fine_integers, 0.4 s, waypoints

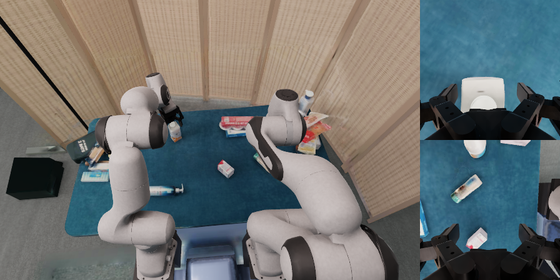R 325 -244 302, -3 -1 -100, -100 -2 3, 85. L 577 205 100, -30 -20 -93, -58 82 1, 85. Camera -187 -6 1192, 53 1 -84, 0 -100 -1
32483,-24432,30182,22230,-21803,-293,8499,57734,20499,9995,8452,-26524,1364,8487

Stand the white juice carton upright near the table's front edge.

32481,-24433,30180,22229,-21803,-294,8500,58296,20196,9084,8321,-26733,1448,4500
